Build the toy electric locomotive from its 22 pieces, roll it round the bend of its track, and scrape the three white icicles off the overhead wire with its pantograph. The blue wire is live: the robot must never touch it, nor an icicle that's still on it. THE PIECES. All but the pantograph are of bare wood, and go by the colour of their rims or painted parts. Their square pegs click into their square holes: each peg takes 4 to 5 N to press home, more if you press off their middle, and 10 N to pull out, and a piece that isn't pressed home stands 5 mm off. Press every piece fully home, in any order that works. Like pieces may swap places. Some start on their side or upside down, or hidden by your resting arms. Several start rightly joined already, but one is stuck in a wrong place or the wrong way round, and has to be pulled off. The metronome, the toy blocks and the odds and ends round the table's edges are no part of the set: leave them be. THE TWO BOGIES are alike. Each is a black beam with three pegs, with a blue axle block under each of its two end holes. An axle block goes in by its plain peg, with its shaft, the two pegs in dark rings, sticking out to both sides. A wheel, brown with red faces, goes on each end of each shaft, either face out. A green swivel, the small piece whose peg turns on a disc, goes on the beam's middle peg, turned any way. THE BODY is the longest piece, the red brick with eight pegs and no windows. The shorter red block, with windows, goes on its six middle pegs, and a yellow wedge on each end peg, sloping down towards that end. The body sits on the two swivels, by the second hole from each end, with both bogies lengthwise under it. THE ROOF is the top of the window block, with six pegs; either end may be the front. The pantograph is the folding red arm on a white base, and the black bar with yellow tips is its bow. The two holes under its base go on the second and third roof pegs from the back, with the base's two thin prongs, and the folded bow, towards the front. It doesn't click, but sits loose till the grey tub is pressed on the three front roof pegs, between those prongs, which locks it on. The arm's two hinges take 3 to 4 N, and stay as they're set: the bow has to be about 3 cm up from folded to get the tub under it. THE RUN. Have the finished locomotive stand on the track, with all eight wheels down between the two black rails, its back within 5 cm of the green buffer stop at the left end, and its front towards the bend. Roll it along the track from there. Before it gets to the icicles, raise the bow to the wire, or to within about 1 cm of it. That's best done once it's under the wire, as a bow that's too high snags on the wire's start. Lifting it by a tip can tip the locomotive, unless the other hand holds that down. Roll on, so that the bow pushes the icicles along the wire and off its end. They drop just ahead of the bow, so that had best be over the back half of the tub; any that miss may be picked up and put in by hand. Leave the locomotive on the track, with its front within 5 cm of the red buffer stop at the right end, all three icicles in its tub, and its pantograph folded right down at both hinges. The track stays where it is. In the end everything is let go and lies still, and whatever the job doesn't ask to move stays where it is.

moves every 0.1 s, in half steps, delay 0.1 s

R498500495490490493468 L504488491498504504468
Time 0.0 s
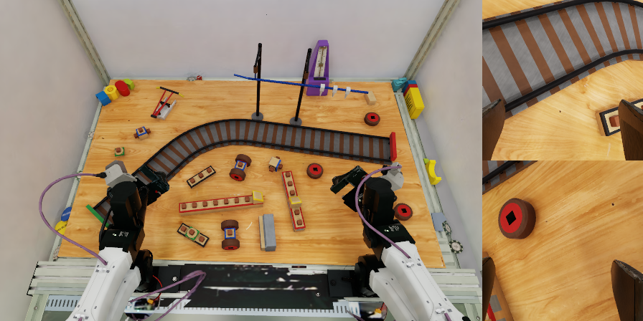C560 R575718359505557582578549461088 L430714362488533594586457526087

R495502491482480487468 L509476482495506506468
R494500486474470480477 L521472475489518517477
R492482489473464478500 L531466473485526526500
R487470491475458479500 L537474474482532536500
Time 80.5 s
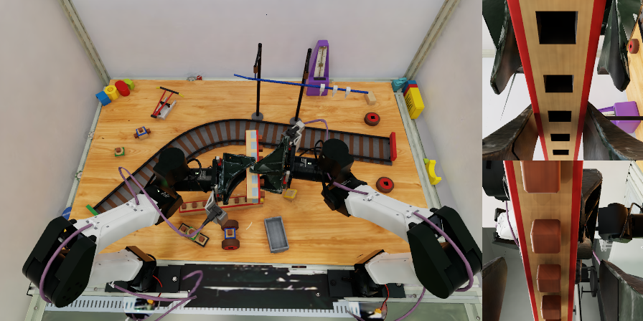C560 R500676346400505508505600501069 L504679348600502497498600503032

R502498501503500499460
R502498501501500498460
R500498500501500498460
R500500500500500500486
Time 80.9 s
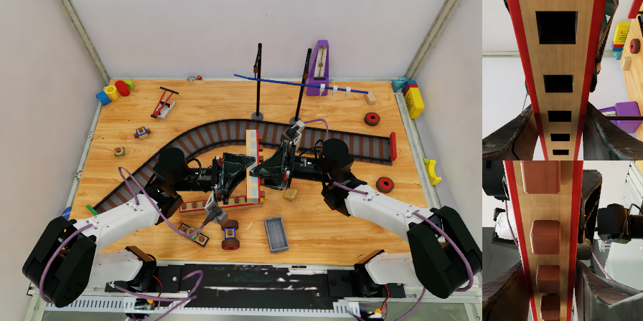C560 R500676346400505508505600502032 L504678348600502497498600504032

R500500500498500499488
R502500501498500499488
R502500501498500499489
R500500500
R500500500
hold
R502500501
L498502499497498501522
R501500498 L497502501497498501522
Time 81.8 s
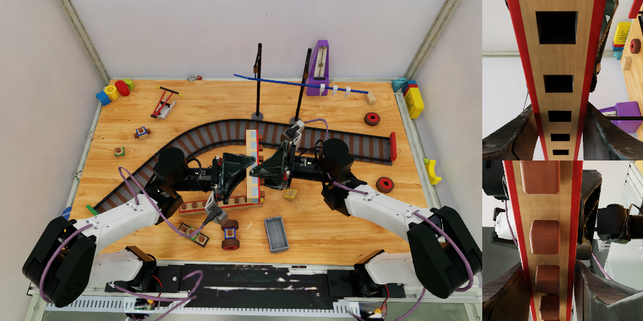C560 R500676346400505508505600502031 L504678348600502497498600504032

R500500500 L497502501497498501519
R500498500 L499506502
R500500500 L499508502
R500498500 L499508502
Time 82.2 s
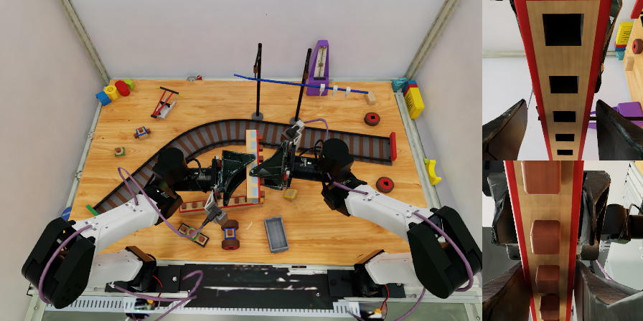C560 R500676346400505508505600502031 L504677348600502497499600504052

R502498501 L498508504
L498508504
L498508504
L498508504
L498508504
L498508504
L498508504
L499508502
L499508502
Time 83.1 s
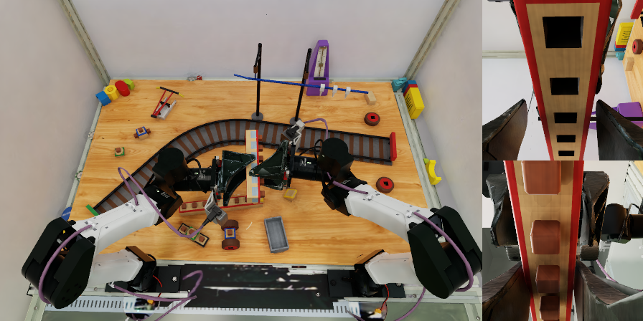C560 R500676346400505508506600501031 L504677348600502496499600504052

L499508502
R500498496 L499508502
R499498497 L499508502
R501498498 L499508502
L499506502
L499506502
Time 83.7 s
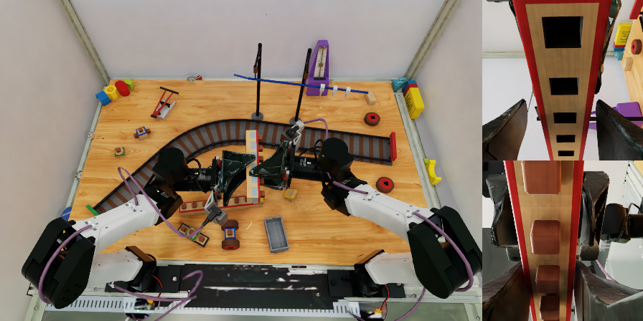C560 R500676346400506508506600501031 L504678348600502497498600504052

R499498497 L499506502
R499498497 L499506502
L499504502
L499504502
L499504502
L499504502
L499504502
L500504500
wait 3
L485504499
L469504500
L443504499
L423508498
L428518498485502508500
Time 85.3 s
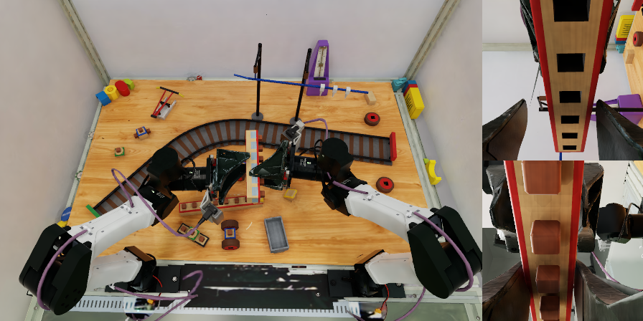C560 R500676346400506508506600501031 L499677349600501500499600504052

L439526497469502514500
L456534499455500520500
L464534505447498521500
L471528510443494521500
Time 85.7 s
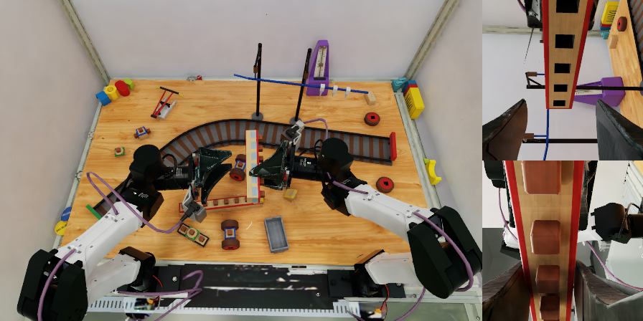C560 R500676346400506508506600501031 L489678351600506504494600494052

L471534510441492520500
L471538508439492519500
L470538507439490519500
L471538510438488517500
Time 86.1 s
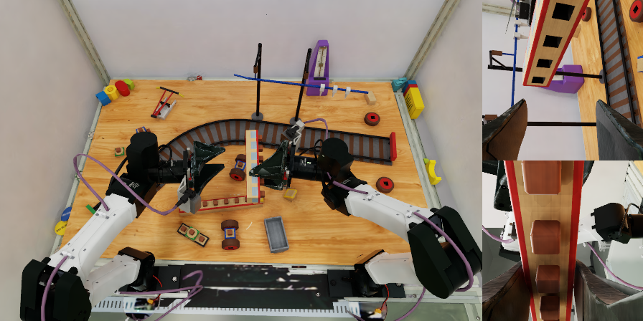C560 R500676346400505508506600501031 L485679353598516507487594470052

L470538512437486516500
L470538512437484516500
L469536514437482514500
R510492498504500497490 L470532512437482514500
